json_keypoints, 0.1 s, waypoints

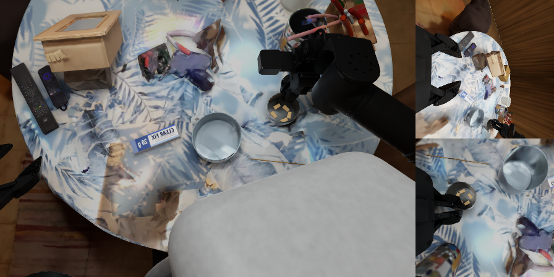R 437 -178 51, -1 12 -99, 100 -2 -1, 5. L 274 434 230, 73 -32 -60, -42 -91 -3, 67. Camera 147 53 870, 21 -1 -98, -6 -100 0
{"right": {"points": [437.7, -192.9, 169.9, 424.2, -178.2, 50.9, 449.4, -178.6, 50.7]}, "left": {"points": [186.4, 473.1, 301.7, 256.2, 395.0, 228.8, 292.7, 473.8, 231.0]}}

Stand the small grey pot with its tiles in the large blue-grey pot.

{"right": {"points": [422.0, -144.0, 227.6, 408.7, -132.0, 108.5, 428.2, -127.4, 108.4]}, "left": {"points": [214.9, 429.2, 257.7, 260.1, 342.4, 175.9, 313.7, 410.1, 179.3]}}
